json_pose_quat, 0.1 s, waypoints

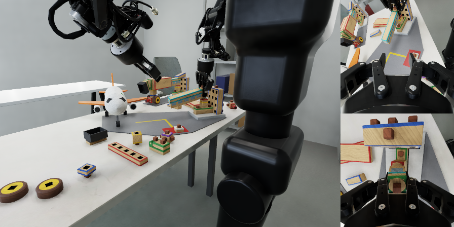R 330 -205 121, 16 -20 -97, -83 50 -24, 32. L 318 142 234, 14 -81 -57, -92 10 -37, 50. Camera -131 587 296, 62 -73 -29, -77 -64 0
{"right": {"position": [0.330, -0.205, 0.121], "rotation": [0.020, -0.483, 0.866, -0.127], "gripper": 0.032}, "left": {"position": [0.318, 0.142, 0.234], "rotation": [0.209, 0.529, -0.710, 0.414], "gripper": 0.050}}

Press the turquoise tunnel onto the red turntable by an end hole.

{"right": {"position": [0.330, -0.210, 0.122], "rotation": [0.019, -0.483, 0.866, -0.127], "gripper": 0.000}, "left": {"position": [0.318, 0.142, 0.233], "rotation": [0.209, 0.530, -0.709, 0.415], "gripper": 0.052}}
